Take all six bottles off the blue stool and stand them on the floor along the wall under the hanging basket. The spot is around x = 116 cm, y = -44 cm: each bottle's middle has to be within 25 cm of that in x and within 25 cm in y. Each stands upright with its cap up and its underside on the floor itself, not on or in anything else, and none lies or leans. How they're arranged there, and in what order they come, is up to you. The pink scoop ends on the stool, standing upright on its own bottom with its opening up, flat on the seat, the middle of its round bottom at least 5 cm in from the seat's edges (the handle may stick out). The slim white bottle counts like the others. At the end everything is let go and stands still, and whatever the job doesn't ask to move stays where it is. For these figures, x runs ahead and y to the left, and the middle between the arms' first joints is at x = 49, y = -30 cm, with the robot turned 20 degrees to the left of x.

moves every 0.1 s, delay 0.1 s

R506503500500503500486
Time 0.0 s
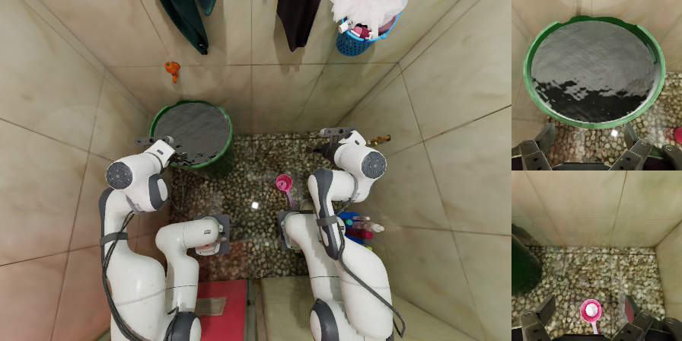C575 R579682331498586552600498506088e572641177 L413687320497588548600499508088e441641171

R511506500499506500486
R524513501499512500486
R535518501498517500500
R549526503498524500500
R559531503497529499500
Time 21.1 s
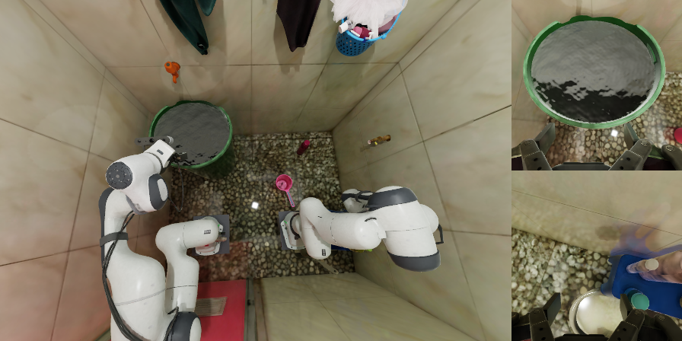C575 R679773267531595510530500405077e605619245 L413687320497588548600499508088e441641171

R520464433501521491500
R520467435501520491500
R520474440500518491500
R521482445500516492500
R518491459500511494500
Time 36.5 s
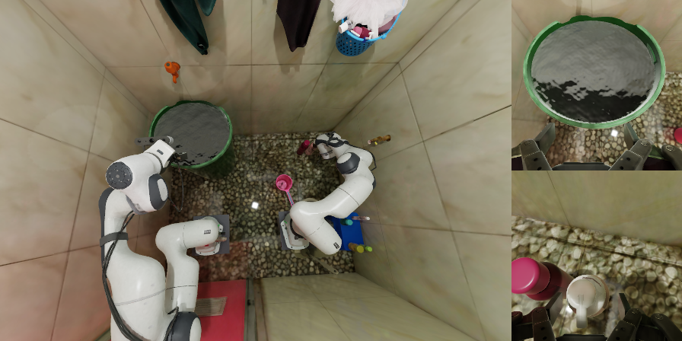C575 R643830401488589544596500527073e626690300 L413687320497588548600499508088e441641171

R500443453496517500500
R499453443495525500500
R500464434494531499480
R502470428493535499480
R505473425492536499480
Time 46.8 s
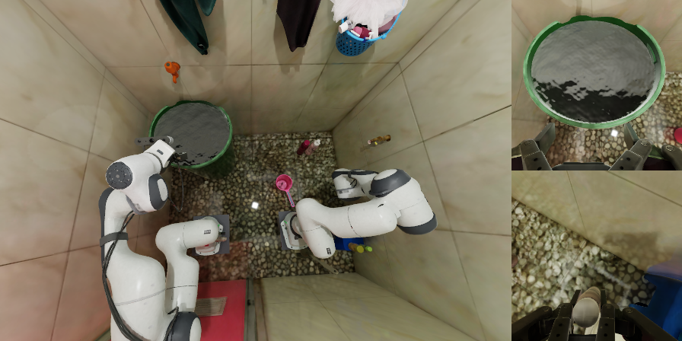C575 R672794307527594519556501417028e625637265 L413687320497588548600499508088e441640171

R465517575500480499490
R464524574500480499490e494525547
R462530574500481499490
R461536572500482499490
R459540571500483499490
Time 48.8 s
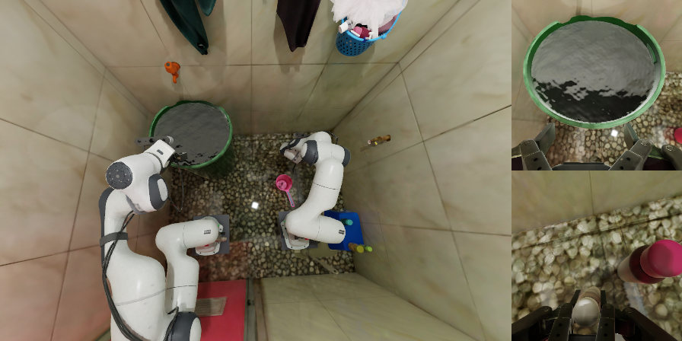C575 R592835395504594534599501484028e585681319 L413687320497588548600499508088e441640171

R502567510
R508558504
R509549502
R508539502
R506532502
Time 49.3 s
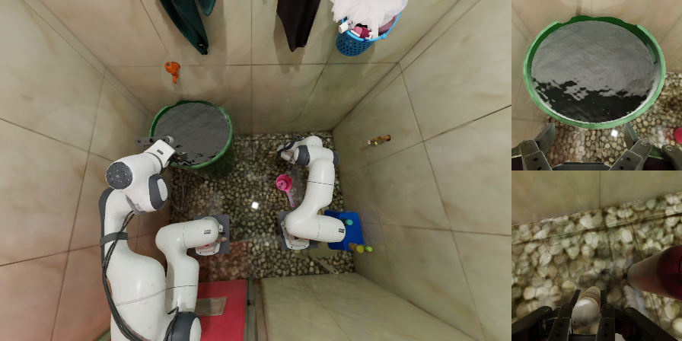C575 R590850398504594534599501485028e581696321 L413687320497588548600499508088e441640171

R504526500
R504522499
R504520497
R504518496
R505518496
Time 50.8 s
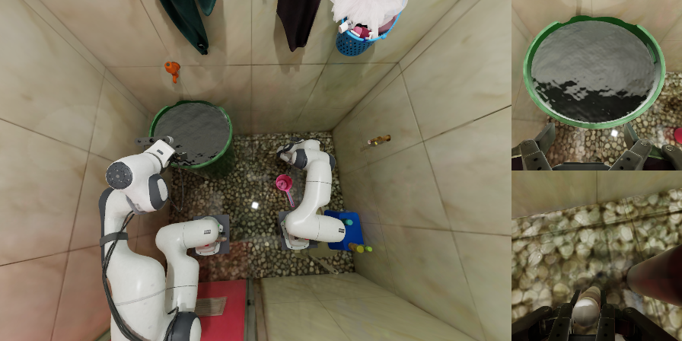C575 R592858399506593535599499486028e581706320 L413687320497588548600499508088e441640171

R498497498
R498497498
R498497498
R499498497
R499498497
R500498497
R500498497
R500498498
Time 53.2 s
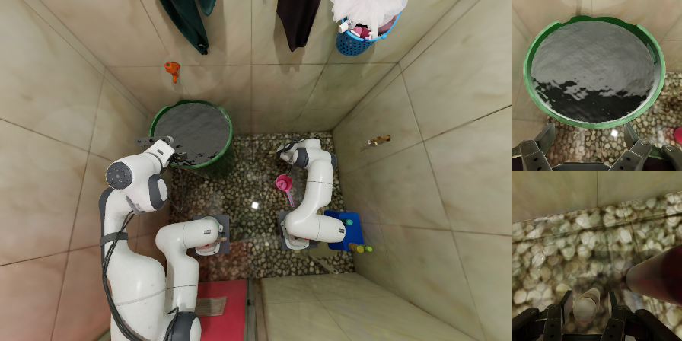C575 R592853399506593536599499486049e582700320 L413687320497588548600499508088e441640171

R505434469
R515438453496502501500
R523444439495503501500
R532453427494504501516
R536460420494504502516
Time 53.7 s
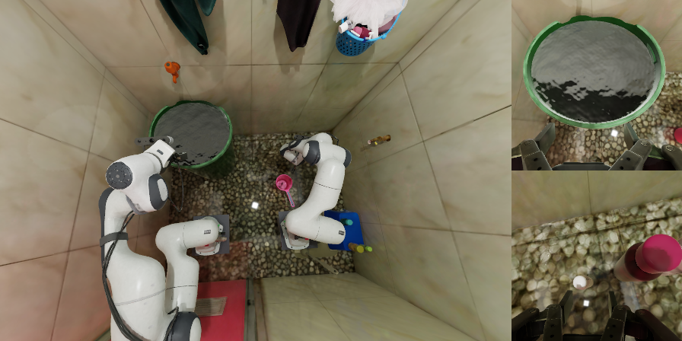C575 R597833389507593535599499484049e589679318 L413687320497588548600499508088e441640171

R538464418494505502516
R538466420495506503500
R537467422495508503500
R536468424496509503500
R535469426496511503500
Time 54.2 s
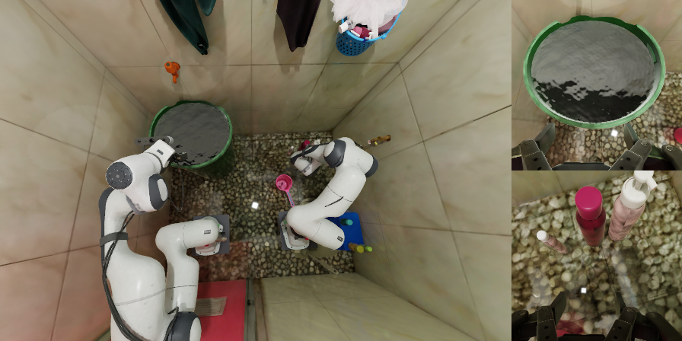C575 R613822360508596528597499475065e605662307 L413687320497588548600499508088e441640171

R535470428496512503500e523460461
R535471430496514503500e519462460
R536472430496517503500
R537474430496519503500
R537475432496521503500
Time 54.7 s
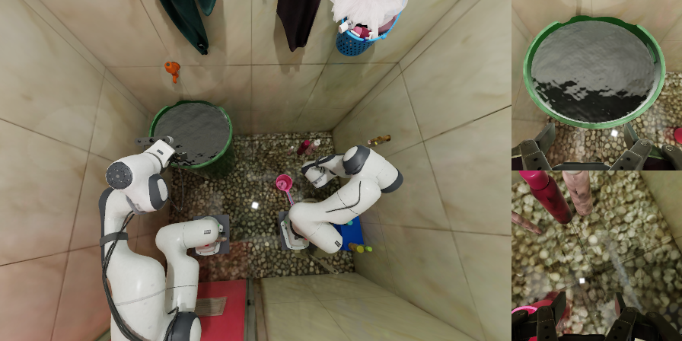C575 R628813333510597521592499461065e616650293 L413687320497588548600499508088e441640171

R537478433496522504500
R537479434496524504500
R537481435497525505500
R537482436497527505500
R537484437497528505500
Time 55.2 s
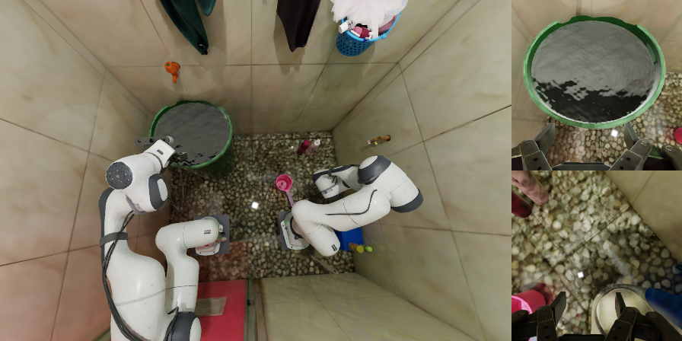C575 R642807306512599512578498438065e622642278 L413687320497588548600499508088e441640171

R538485438497529505500
R538486440498530505500
R538487441498531505500
R538488441498532505500
R539488440498532505500
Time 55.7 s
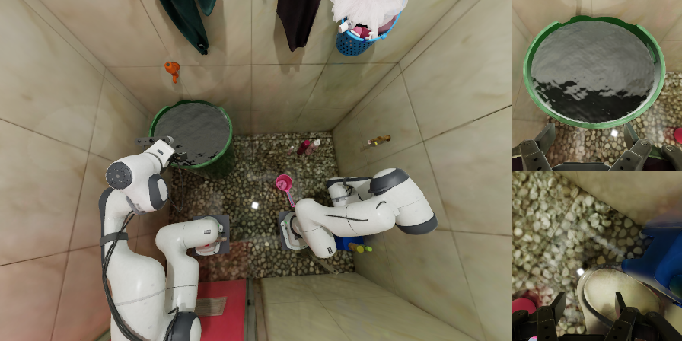C575 R655804281509600505553499415065e624636263 L413687320497588548600499508088e441640171

R542489442499533505500
R545489443499533505500
R546493443500531505500
R546495442500530504500
R541501446500525504500
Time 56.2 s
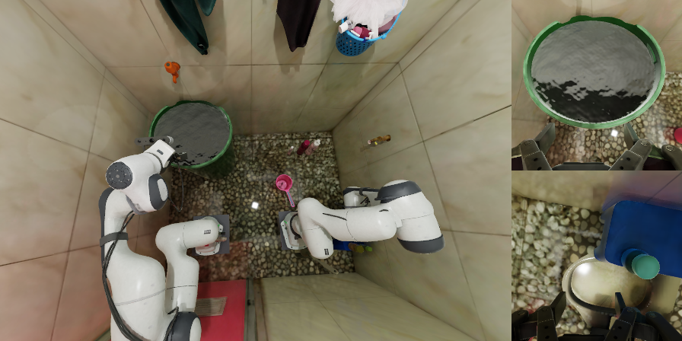C575 R667801257503600500520500402065e625633252 L413687320497588548600499508088e441640171

R537506450500522503500
R530510462500516502500
R524515472500511501500
R518515485499507501500
R514514493499505501500
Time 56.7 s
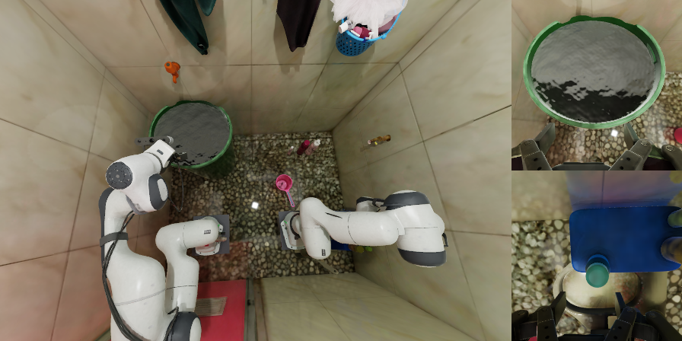C575 R675801241501600500501500400065e626633244 L413687320497588548600499508088e441640171

R513512498499503501500
R514509499500503501500
R514507499500503500500
R513507499500503500500
R511507499499503500500
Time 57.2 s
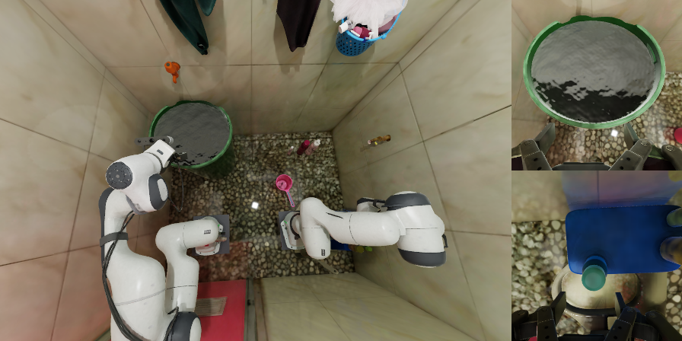C575 R676802240500600500500500400065e628635244 L413687320497588548600499508088e441640171

R507506498
R504504498
R501502499
hold
R499497502
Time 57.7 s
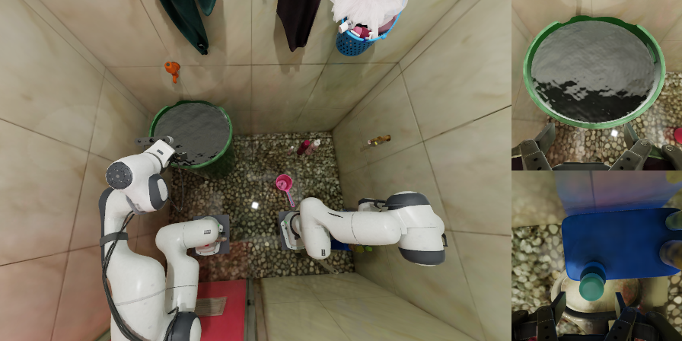C575 R679804239500600500497500400065e631637244 L413687320497588548600499508088e441640171

R499497501
R499497501
R498497500
R498497499
R498497499
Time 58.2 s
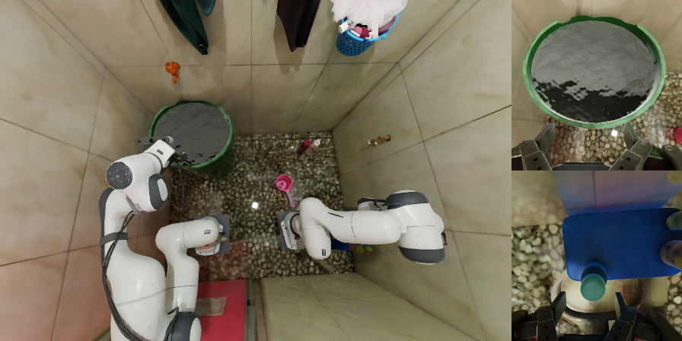C575 R679805240500600499497499400065e631638245 L413687320497588548600499508088e441640171

R498497500
R498497500
R498497500
R497506500
R496514499
R497527499
R498540499
R500544500
R503544501
R507534501
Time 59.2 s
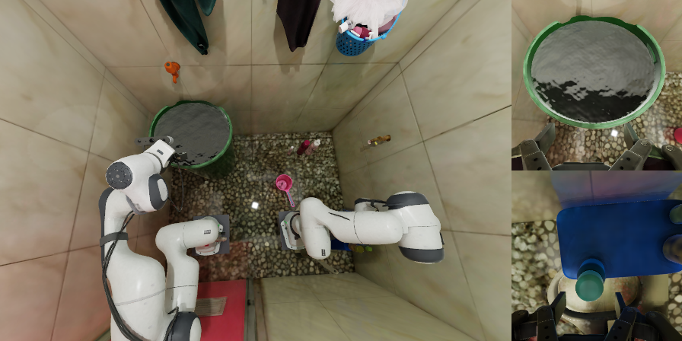C575 R676810239499600498497498400065e634641245 L413687320497588548600499508088e441640171

R509523502
R509515502
R508510503
R507509503
R506509503
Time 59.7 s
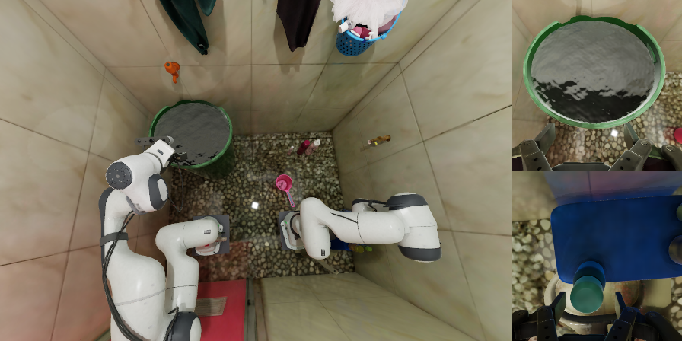C575 R677815239499600498497498400065e638646244 L413687320497588548600499508088e441640171

R505509502502499499460
R503508500501499500460
R502506499501499500460
R501503499500500500460
R500501500500500500460
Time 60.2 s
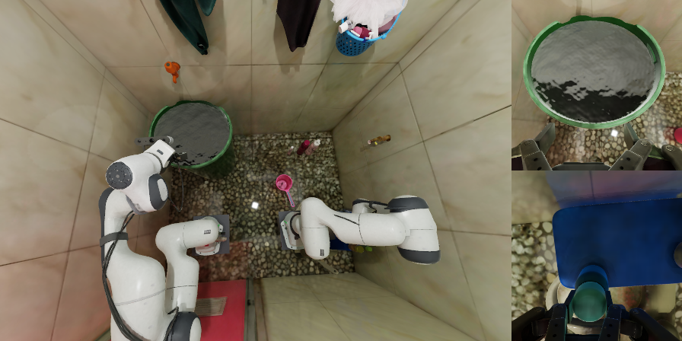C575 R678817239500600500497500400040e639648242 L413687320497588548600499508088e441640171

R499501501500500500460
R499494501500499500460
R499488501
R499475501
R499463501
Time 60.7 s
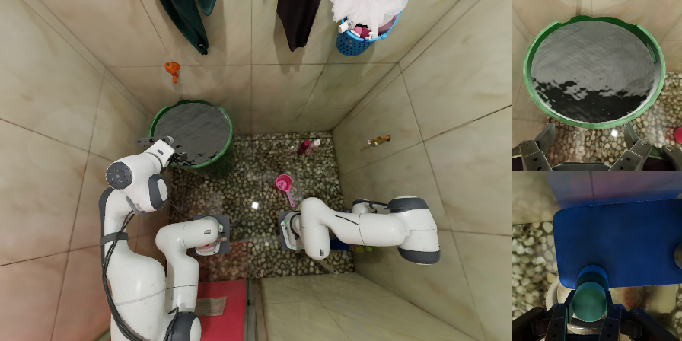C575 R678817239500600500497500400040e639648242 L413687320497588548600499508088e441640171

R499457501
R496454500
R492461499
R488469499
R487477500
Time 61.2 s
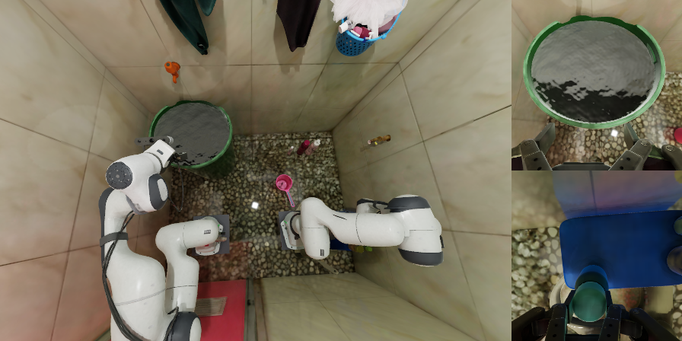C575 R681810240501600501497501400040e636643242 L413687320497588548600499508088e441640171

R487482500
R489483499
R490483499
R493483499
R497484501
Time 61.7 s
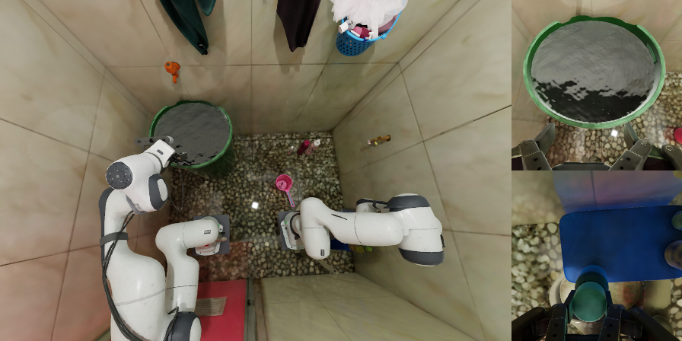C575 R678809239499600500498500400040e634641243 L413687320497588548600499508088e441640171

R501487501
R502493501
R503498500
R502503499
R502505499
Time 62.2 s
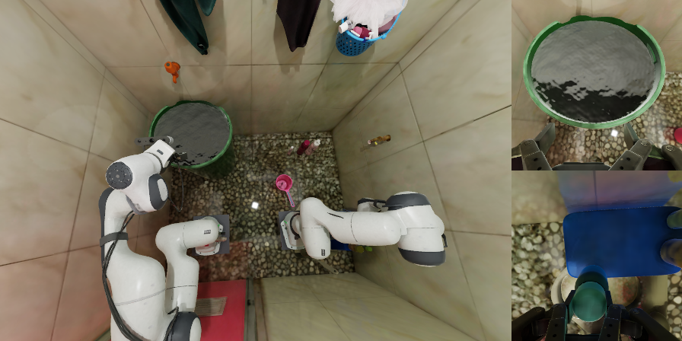C575 R678804240500600500498500400040e630637244 L413687320497588548600499508088e441640171

R502505500
R502505500
R502505500
R502505500
R502505500
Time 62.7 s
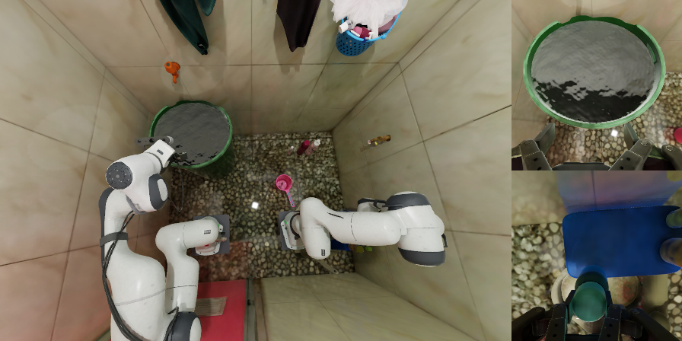C575 R678804240500600500497500400040e630637244 L413687320497588548600499508088e441640171

R502505500
R503504500
R504502500
R504501500
R503500500
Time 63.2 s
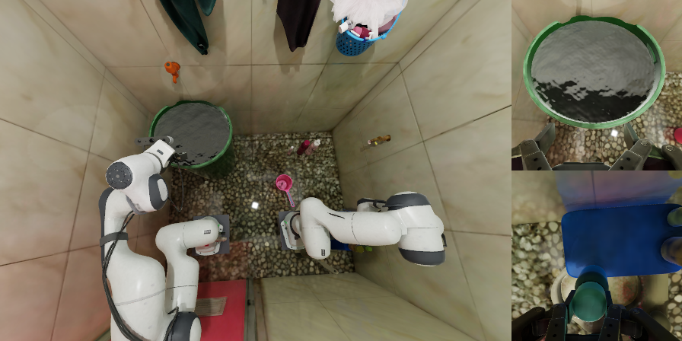C575 R677805240499600500497500400040e631637244 L413687320497588548600499508088e441640171

hold
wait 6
R496501507
R493503514500498500490
R486506530500496500490
R479508544500494501490
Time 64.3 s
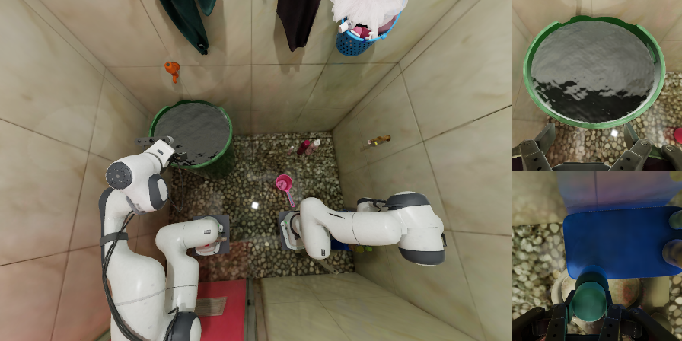C575 R678806241500600500498500400040e631638245 L413687320497588548600499508088e441640171

R470510561499492501490
R464512572499490500490
R459513577499489500490
R456514577499488500490
R454515573499487500490
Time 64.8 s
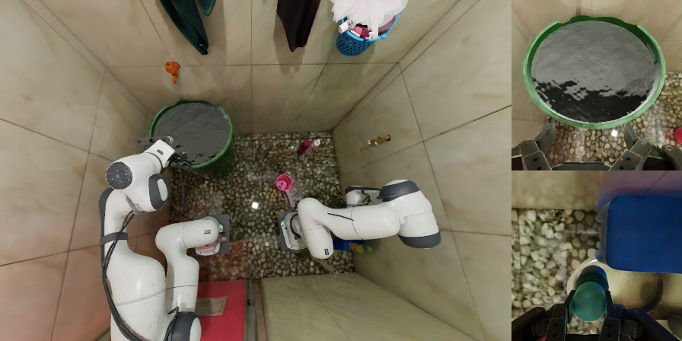C575 R668810265500600501510501400040e631641257 L413687320497588548600499508088e441640171

R454515570499487500490
R453516567499487500490
R451516565499486500490
R450517564499485499490
R450518563499485499490
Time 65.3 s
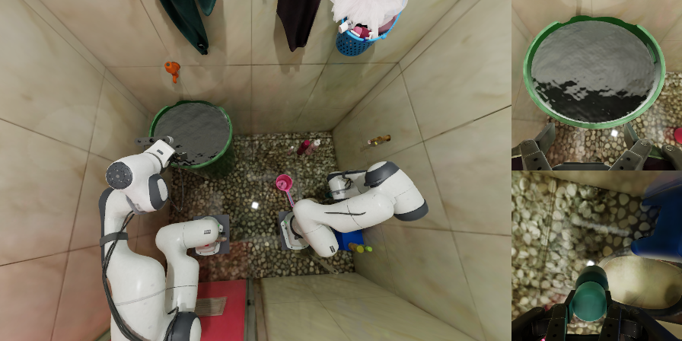C575 R651816293499600501528501404040e627645276 L413687320497588548600499508088e441640171

R449520562499484499490
R448521561499484499490
R447522559499483499490
R445523557499483499490
R443523555499482499490
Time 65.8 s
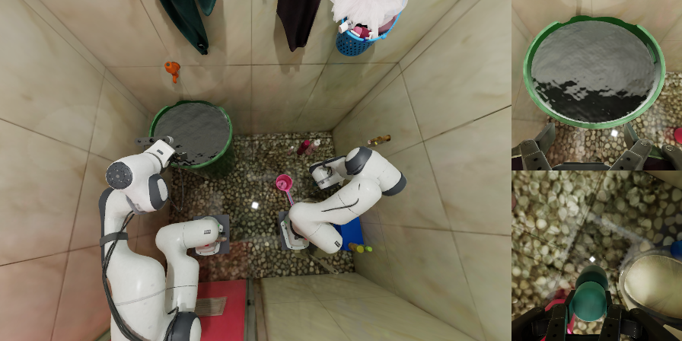C575 R630822316499600500548501412040e615652294 L413687320497588548600499508088e441640171

R442524553499482499490
R441524549499481499490
R441524546499481499490
R441525543499480499490
R441525541498480499490
